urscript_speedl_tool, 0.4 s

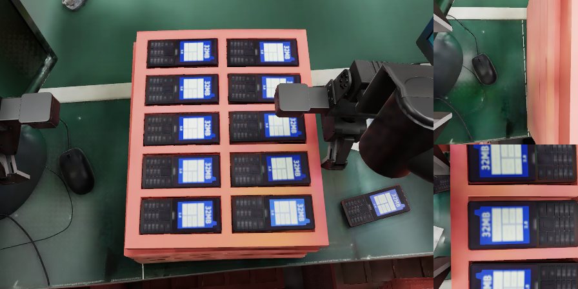R 188 749 282, -16 99 0, -2 0 100, 107. L -329 734 253, 17 98 1, 3 1 -100, 106. Camera 914, 0 94 34, 100 0 0

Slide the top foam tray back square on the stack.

speedl(in_tool([0.164, -0.005, 0.028, 0.00, 0.00, 0.00]), a=5) # right
rq_move(0) # right
speedl(in_tool([-0.014, -0.002, 0.080, 0.00, 0.00, 0.00]), a=5) # left
rq_move(0) # left
